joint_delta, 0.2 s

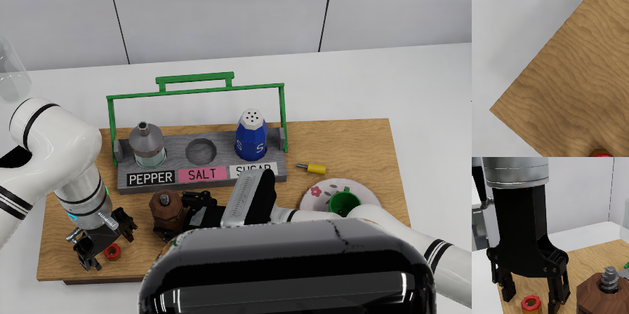R joints 26 115 -135 -64 -71 -17 96, 349 108 140, 35 82 -46, 92 -40 0, 46. L joints -39 -104 104 84 140 102 -257, 310 201 129, -1 -1 -100, 66 -75 0, 58. Camera -26 35 971, 50 -4 -87, -7 -100 0

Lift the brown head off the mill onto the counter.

R500500500500500500500455 L463515433521487578380502
